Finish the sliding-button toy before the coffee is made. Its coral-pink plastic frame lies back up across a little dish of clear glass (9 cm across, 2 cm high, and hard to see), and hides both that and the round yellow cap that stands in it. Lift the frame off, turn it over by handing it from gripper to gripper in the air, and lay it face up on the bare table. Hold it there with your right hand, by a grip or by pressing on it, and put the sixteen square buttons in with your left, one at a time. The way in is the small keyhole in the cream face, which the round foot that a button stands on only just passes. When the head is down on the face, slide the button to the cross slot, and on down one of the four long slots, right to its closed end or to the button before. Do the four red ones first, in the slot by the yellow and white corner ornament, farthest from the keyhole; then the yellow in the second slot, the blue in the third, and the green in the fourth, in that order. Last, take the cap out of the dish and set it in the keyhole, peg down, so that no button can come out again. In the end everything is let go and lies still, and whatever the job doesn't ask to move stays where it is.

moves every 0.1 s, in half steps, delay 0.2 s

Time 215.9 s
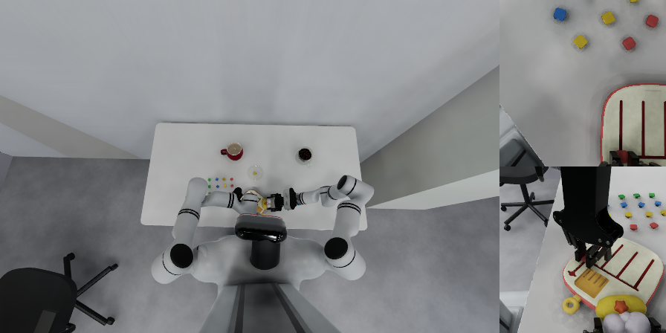C572 R521811293429571500500500600053e586699290 L498810282503600500563498578013e447709283

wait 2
L506500503
L511500509
L520498518
L524498522
L524500524
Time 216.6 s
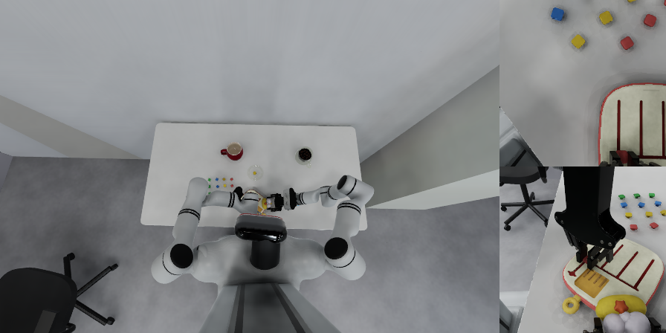C572 R521811292429571500500500600053e586699290 L499810284503600500563498578013e449709284

L524500522
L524498524
L526498524e529482508
L524500522e529480508
L522500520
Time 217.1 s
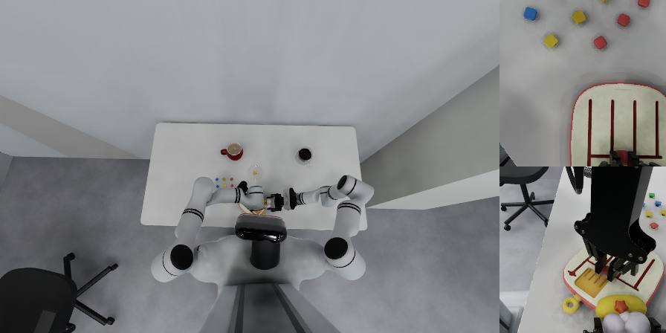C572 R521811293429571500500500600053e586699290 L505810290503600500563498578013e454707284

L515500513
L515498511
L513500509
L513500509
L513500507e518484504
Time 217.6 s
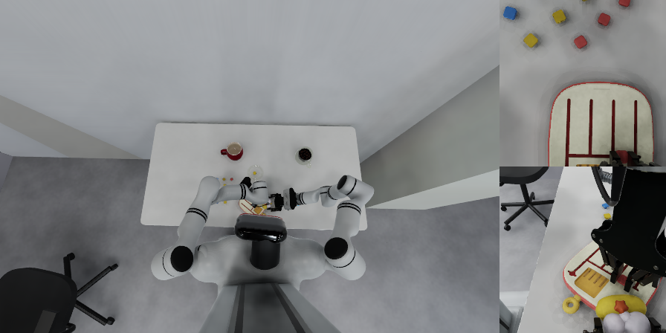C572 R521811293429571500500500600053e586699290 L508810295503600500563498578013e460704284

L513500509e518482504
L513498511
L508500505
L506500497
L504500498
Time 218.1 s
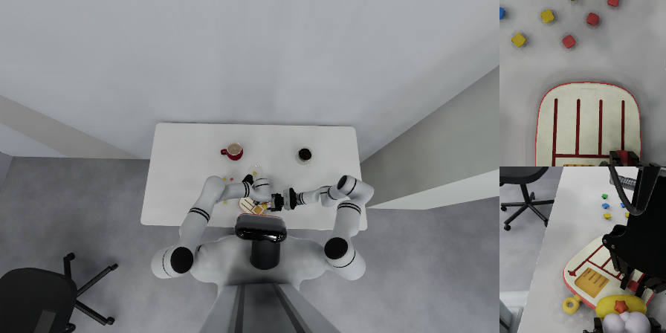C572 R521811293429571500500500600053e586699290 L510810297503600500563498578013e463702285

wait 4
L496500502
L491500507
L481500516
L472500525
L466500529
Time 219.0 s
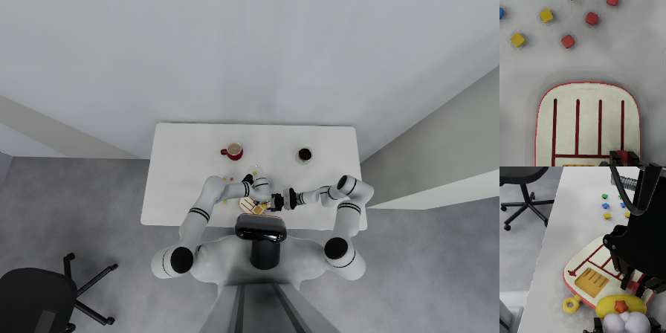C572 R521811292429571500500500600053e586699290 L509810298504600500563498577013e462703285

L468502527
L468502527
L466502527
L464500529
L464500527
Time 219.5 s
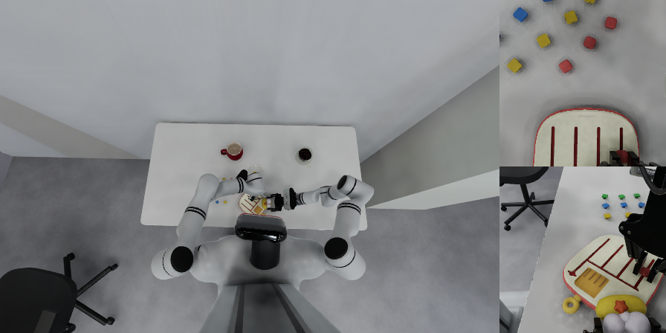C572 R521811292429571500500500600053e586699290 L503810303504600500564498577013e457702286

L474500522
L481500516
L491500507
L492500505
L494500505500500500514
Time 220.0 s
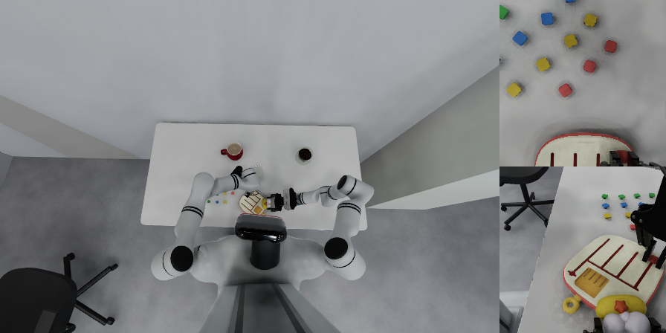C572 R521811292429571500500500600053e586699290 L498810307503600500563498578013e454702287

L496500504500500500509
L496498504500500500505
L496498504
L490478503500494500500
L488458499500490500500
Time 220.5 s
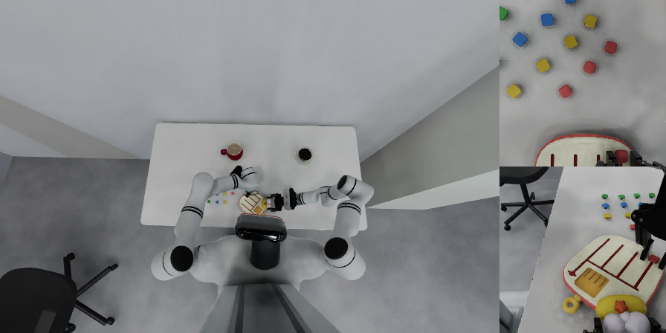C572 R521811292429571500500500600053e586699290 L498810307504600500563498577020e452701288

L472466502500478502507
L462486501500468504507e471480511
L456500498500464504505e470490505
L460502498500464502500
L460502498498468502500
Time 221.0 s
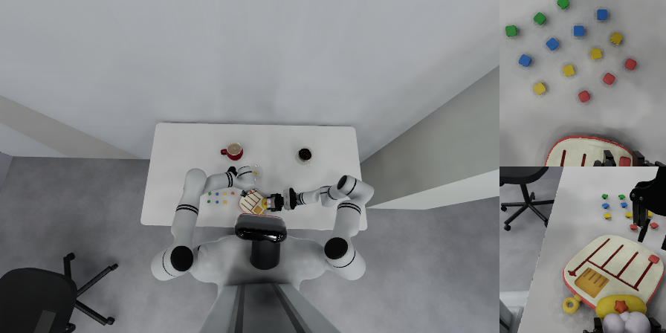C572 R521811292429571500500500600053e586699290 L491804307502600500543499590026e447698289

L464502497498474502500
L472502498500478502500
L482502500500488502500
L484502499500492502500
L484502497500488502500
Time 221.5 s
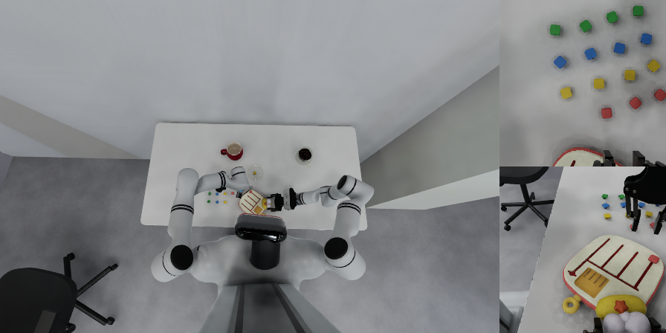C572 R521811292429571500500500600053e586699290 L484805306501600500522499598027e441698289

L482502498498488502500
L484500497498488500500
L484500497500486500500
L486500499500490502500
L492500501
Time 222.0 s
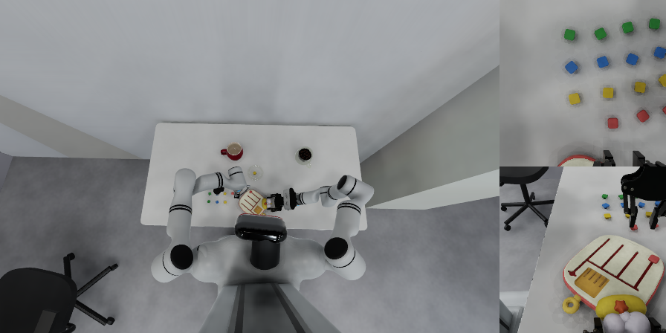C572 R521811292429571500500500600053e586699290 L481806306501600500510500599027e439698289

L494500501e496508496
Le494508497
L500502496
L502500496
hold
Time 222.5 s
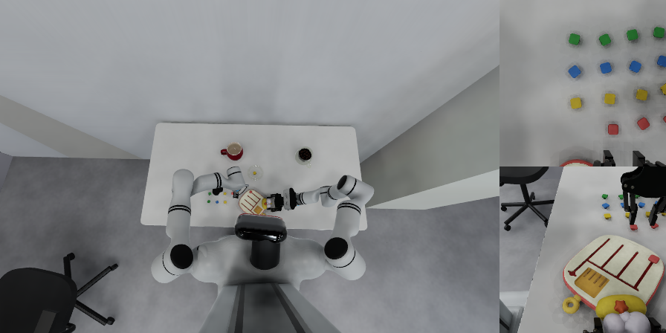C572 R521811292429571500500500600053e586699290 L479806306500600500508500600027e437699288

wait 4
L488510499
L476518500
L478514502
L482514506
L483518508
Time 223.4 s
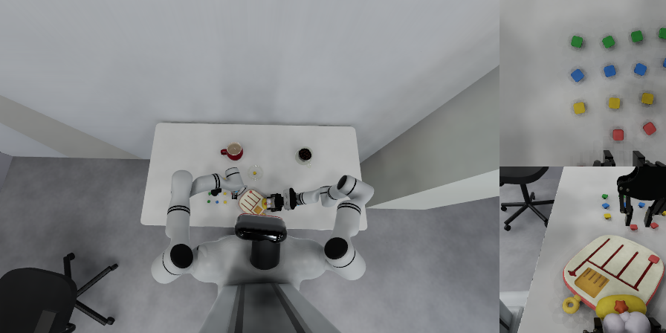C572 R521811292429571500500500600053e586699290 L477808305500600500509500600027e436700288

L480518506
L488516501
L490514501
L494508501
L496510502e495514492
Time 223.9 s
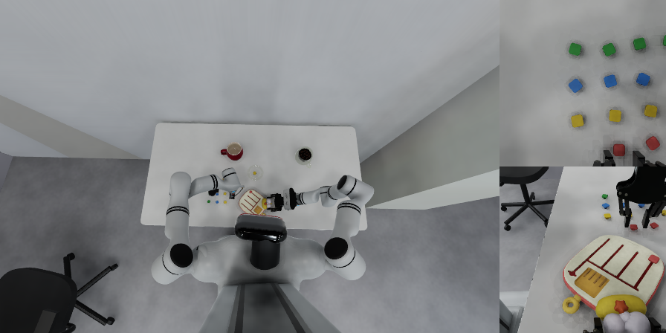C572 R521811292429571500500500600053e586699290 L474811306500600500509500600027e434702286

L496514500e497518490
L496516496
L498510500
L500504502
hold
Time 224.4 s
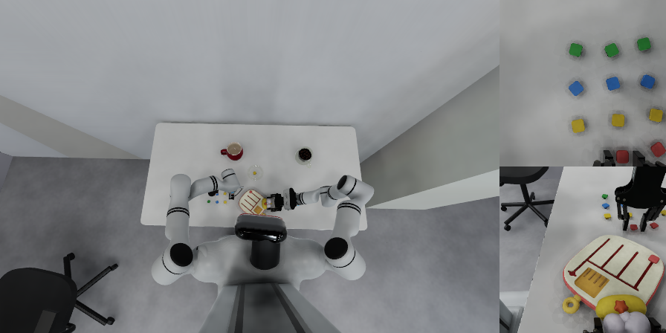C572 R521811292429571500500500600053e586699290 L473814306500600500509500600027e434705285

hold
hold
L498502500500498500481
L498502500500498500481
L498500500500498500488
hold
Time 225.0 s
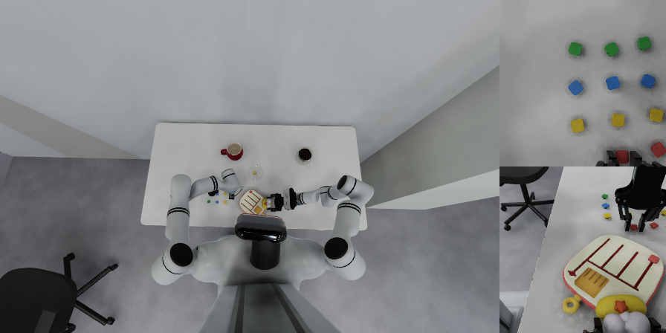C572 R521811292429571500500500600053e586699290 L473814306500600500508500600013e434705285

hold
hold
L502476500
L502450500500502500490
L521452484502514498490
L537468467502522500490
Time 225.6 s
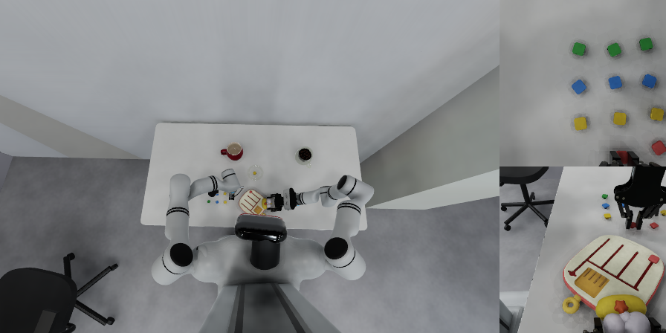C572 R521811292429571500500500600053e586699290 L474810305500600499508501600012e434703286

L537480465500522500490
L541490462500524498490
L546498454500528498490
L546500456500524498490
L547500458500524500490
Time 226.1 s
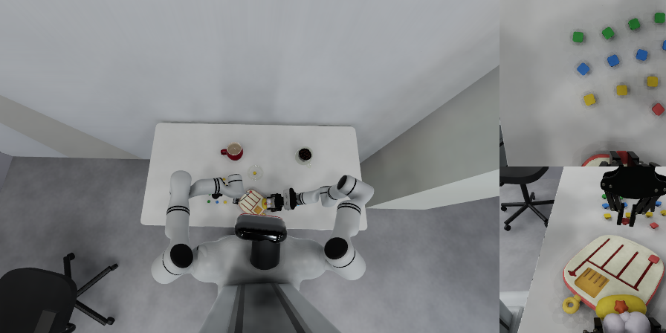C572 R521811292429571500500500600053e586699290 L484805296501600500528499596012e437701287

L550500453500528500490
L548500456500526498490
L541500458500524498490
L537500463502522500490
L535498465500520498490
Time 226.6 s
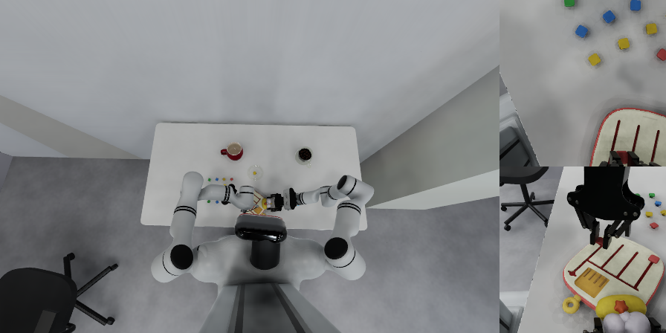C572 R521811292429571500500500600053e586699290 L495805286503600500548499588012e445702287

L528498471500516498490
L517500482500510500490
L515506485500508500490
L511510489500508500490
L511508489500508500490
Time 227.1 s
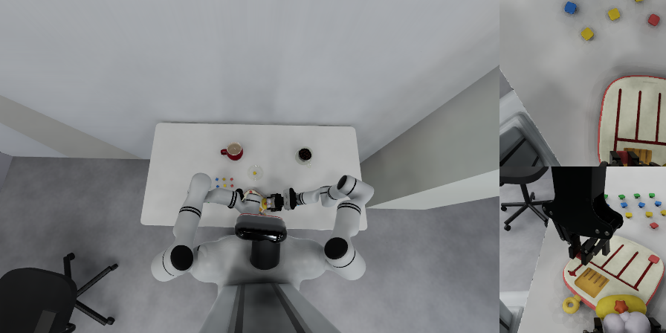C572 R521811292429571500500500600053e586699290 L501805280503600500558498582012e451703286

L511508491
L511508491500506500490e509514491
L509508491500506500490
L509508489500504500490
L505504494
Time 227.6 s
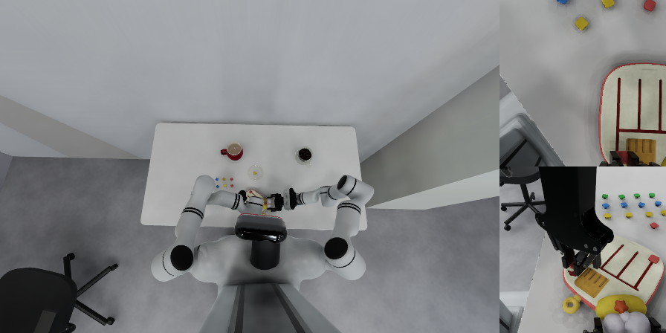C572 R521811292429571500500500600053e586699290 L504807277504600500562498578013e454705285

hold
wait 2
L500502500
L498504500
L498504500
L500504500
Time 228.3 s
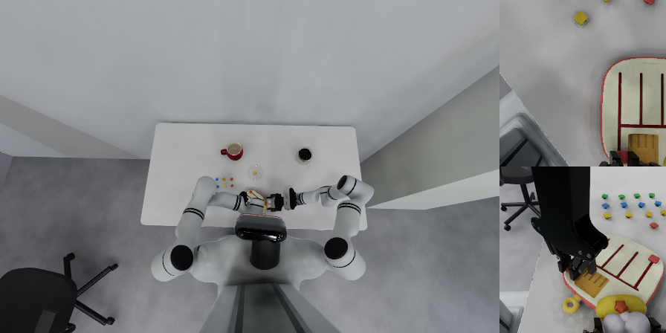C572 R521811292429571500500500600053e586699290 L504808277504600500563498578013e454706284

L500504500
L500504498
L500504498
L500506498
L500508498
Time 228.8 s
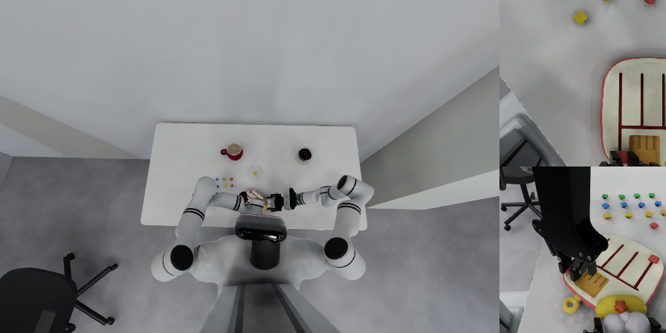C572 R521811292429571500500500600053e586699290 L504809277504600500563498578013e454707284

L500510500
L500506500
hold
hold
hold
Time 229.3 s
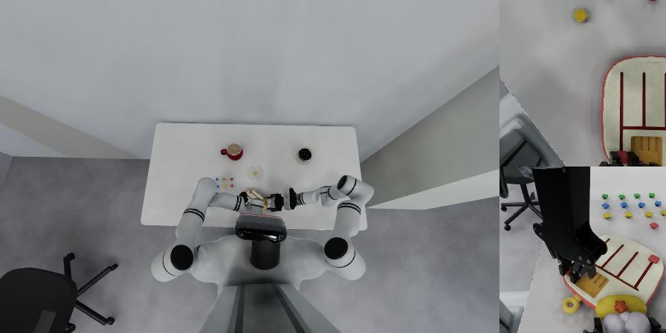C572 R521811292429571500500500600053e586699290 L504810277504600500563498578013e454707284

L494500505
L489496509
L481498514
L479500516
L483500514
L487500509
L489500509
